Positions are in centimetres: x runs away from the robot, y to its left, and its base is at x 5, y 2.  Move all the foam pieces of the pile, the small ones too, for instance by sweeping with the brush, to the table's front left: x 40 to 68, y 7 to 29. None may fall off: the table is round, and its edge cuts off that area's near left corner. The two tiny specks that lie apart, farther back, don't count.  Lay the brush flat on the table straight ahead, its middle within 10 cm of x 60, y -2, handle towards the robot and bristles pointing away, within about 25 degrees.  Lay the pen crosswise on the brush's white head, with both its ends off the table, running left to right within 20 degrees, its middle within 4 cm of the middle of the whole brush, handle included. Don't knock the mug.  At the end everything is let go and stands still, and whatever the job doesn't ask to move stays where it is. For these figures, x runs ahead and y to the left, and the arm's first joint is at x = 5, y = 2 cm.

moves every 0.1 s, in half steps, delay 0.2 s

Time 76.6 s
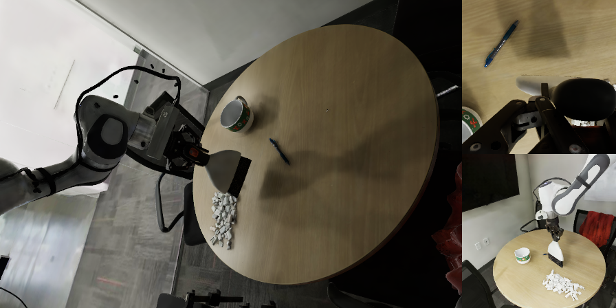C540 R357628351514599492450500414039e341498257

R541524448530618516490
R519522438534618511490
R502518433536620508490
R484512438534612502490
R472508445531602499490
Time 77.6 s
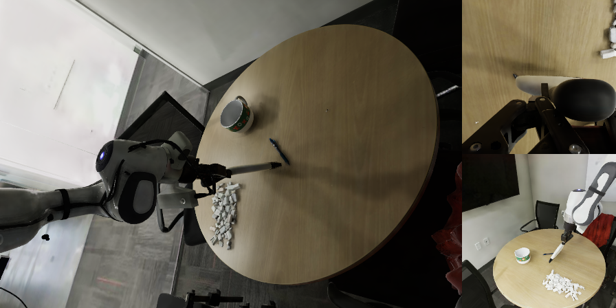C540 R363641337506598520404500526039e341494251

R473512404505510498490
R473508404505506498490
R468510402504506500490
R463524397499506502490
R458538395494506504490
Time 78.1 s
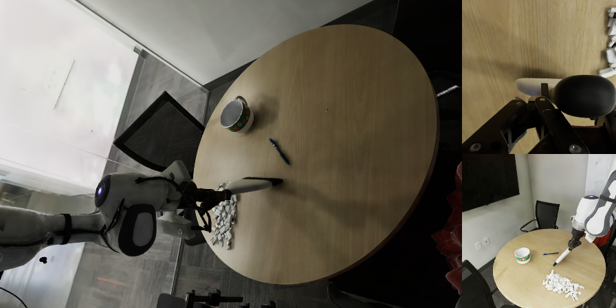C540 R359646325508597522405501531039e339493250

R458552395491504505490
R462562397489504506490
R473584419488506503490
R481606441487506500490
R494628480486506496490
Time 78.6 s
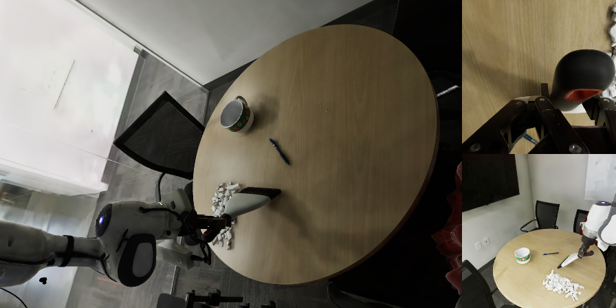C540 R353653308506598517405501531039e338494251

R505646513488506492490
R508644535491504491490
R513636543492504490490
R512610532494504493490
R512584523496504494490
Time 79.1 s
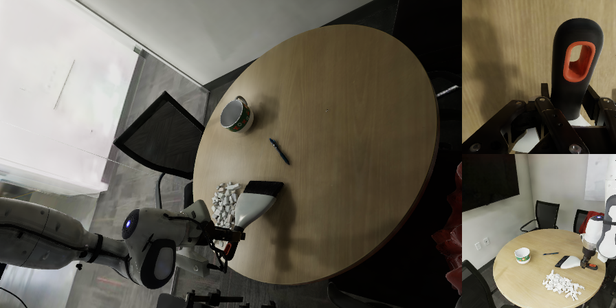C540 R351672304507599508405504531039e338506265

R509552515
R508528510
R507512508
R506504507
R505502504
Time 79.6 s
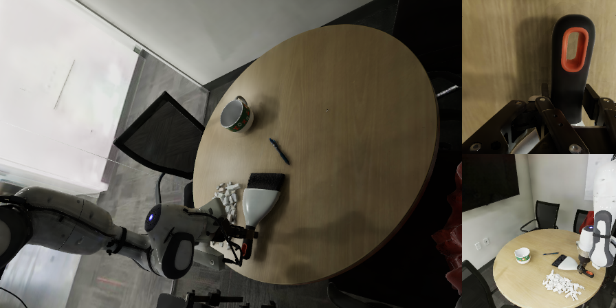C540 R352684307508600504405507531039e337518275

R503502503
hold
hold
hold
hold
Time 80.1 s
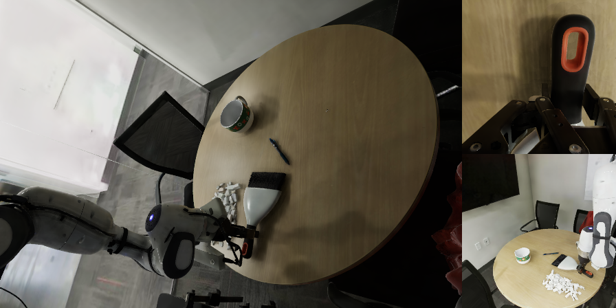C540 R353685307510599505406508533039e335519275

hold
hold
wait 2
R500498500500500500514
R500498500500500500513
R500498500500500500513
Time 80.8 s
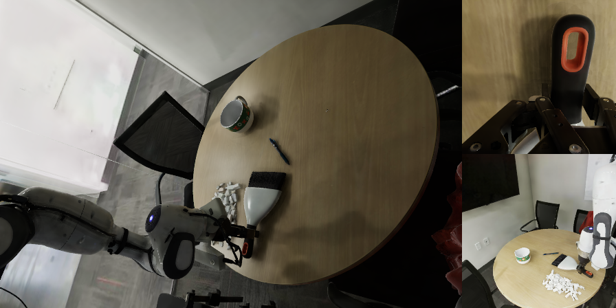C540 R353685307510599505406508533039e335519276

R499498497499500502506
hold
hold
hold
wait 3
R496500498
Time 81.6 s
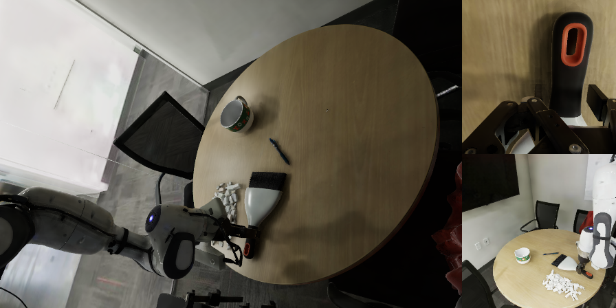C540 R353685308510599506406508533052e335519276

R495488498
R495476498498500505500
R495444498493500510500
R495414496491500516500
R504398515490492517500
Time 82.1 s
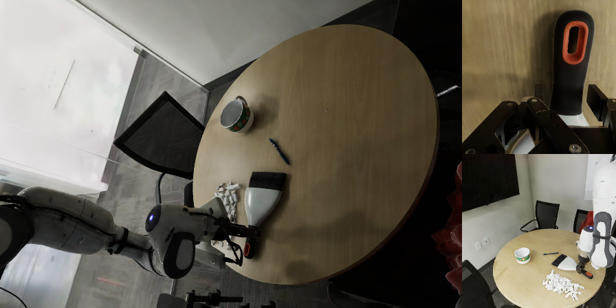C540 R353684308510599506406507533052e337518274

R514392533490484517500
R528418559492472512500
R539450584495464506500
R548484617497454503500
R555508644497446503500
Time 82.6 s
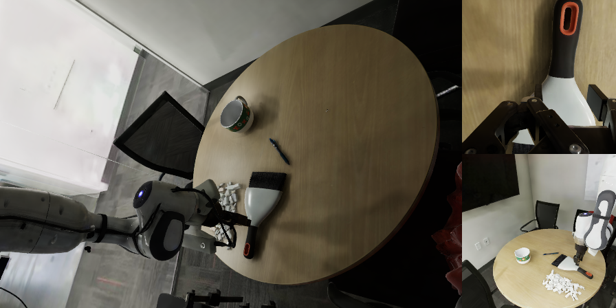C540 R356669314501600501404501527052e344506265

R561522664497440503500
R567532676497438503500
R571540682497438503500
R567544685497438503500
R560546672498442504500
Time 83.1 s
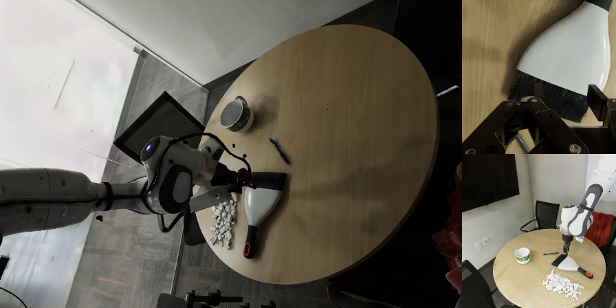C540 R368664338501600501400501496052e351511267

R552546660498446504500
R540556639498454504500
R534566623498458504500
R516590591499470502500
R505608562499480502500
